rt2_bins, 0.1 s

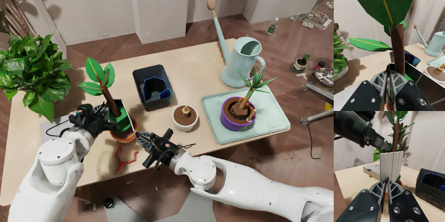R 392 38 157, 71 68 -19, 70 -72 2, 0. L 493 133 217, 82 -37 -44, -40 -92 2, 3. Camera 104 0 817, 48 -10 -87, -20 -98 0

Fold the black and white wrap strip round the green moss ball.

0 128 136 128 126 125 123 255 128 128 128 129 128 128 255
